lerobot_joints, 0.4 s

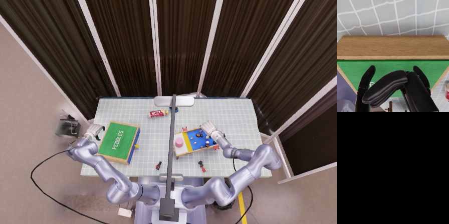R joints 44 -45 19 -118 -41 33 -56, 413 -238 208, -10 14 -98, 80 60 0, 64, tips -35 86 121, -50 136 137, -43 80 79, -55 82 65, -70 76 55. L joints -47 -69 50 -54 67 67 -38, 404 522 126, -7 -40 -91, 98 -18 1, 70, tips 32 81 127, 50 137 140, 44 69 83, 55 73 67, 70 70 57. Camera -106 -2 1348, 51 3 -86, 4 -100 -1
{"right_j1.pos": 44.0, "right_j2.pos": -44.8, "right_j3.pos": 19.0, "right_j4.pos": -118.4, "right_j5.pos": -41.0, "right_j6.pos": 33.0, "right_j7.pos": -56.4, "right_grip.pos": 63, "right_thumb_x.pos": -34.7, "right_thumb_y.pos": 85.7, "right_thumb_z.pos": 121.4, "right_index_x.pos": -49.8, "right_index_y.pos": 136.3, "right_index_z.pos": 137.3, "right_middle_x.pos": -42.5, "right_middle_y.pos": 79.6, "right_middle_z.pos": 79.0, "right_ring_x.pos": -55.0, "right_ring_y.pos": 81.6, "right_ring_z.pos": 65.1, "right_little_x.pos": -70.4, "right_little_y.pos": 76.5, "right_little_z.pos": 54.6, "left_j1.pos": -47.3, "left_j2.pos": -68.8, "left_j3.pos": 50.4, "left_j4.pos": -53.9, "left_j5.pos": 66.6, "left_j6.pos": 66.5, "left_j7.pos": -38.4, "left_grip.pos": 71, "left_thumb_x.pos": 31.6, "left_thumb_y.pos": 81.4, "left_thumb_z.pos": 126.6, "left_index_x.pos": 50.3, "left_index_y.pos": 137.0, "left_index_z.pos": 140.2, "left_middle_x.pos": 44.2, "left_middle_y.pos": 69.3, "left_middle_z.pos": 82.8, "left_ring_x.pos": 55.0, "left_ring_y.pos": 72.7, "left_ring_z.pos": 66.6, "left_little_x.pos": 70.5, "left_little_y.pos": 70.4, "left_little_z.pos": 56.9}

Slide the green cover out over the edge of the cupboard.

{"right_j1.pos": 44.0, "right_j2.pos": -44.8, "right_j3.pos": 19.1, "right_j4.pos": -118.4, "right_j5.pos": -41.0, "right_j6.pos": 33.0, "right_j7.pos": -56.4, "right_grip.pos": 69, "right_thumb_x.pos": -34.6, "right_thumb_y.pos": 86.0, "right_thumb_z.pos": 121.0, "right_index_x.pos": -49.8, "right_index_y.pos": 135.6, "right_index_z.pos": 137.2, "right_middle_x.pos": -42.5, "right_middle_y.pos": 79.6, "right_middle_z.pos": 79.0, "right_ring_x.pos": -55.0, "right_ring_y.pos": 81.6, "right_ring_z.pos": 65.1, "right_little_x.pos": -70.3, "right_little_y.pos": 76.5, "right_little_z.pos": 54.5, "left_j1.pos": -45.8, "left_j2.pos": -71.0, "left_j3.pos": 49.8, "left_j4.pos": -51.4, "left_j5.pos": 65.8, "left_j6.pos": 65.9, "left_j7.pos": -38.1, "left_grip.pos": 71, "left_thumb_x.pos": 31.3, "left_thumb_y.pos": 82.2, "left_thumb_z.pos": 125.8, "left_index_x.pos": 50.3, "left_index_y.pos": 136.6, "left_index_z.pos": 140.2, "left_middle_x.pos": 44.2, "left_middle_y.pos": 69.3, "left_middle_z.pos": 82.8, "left_ring_x.pos": 55.0, "left_ring_y.pos": 72.7, "left_ring_z.pos": 66.6, "left_little_x.pos": 70.5, "left_little_y.pos": 70.4, "left_little_z.pos": 56.9}
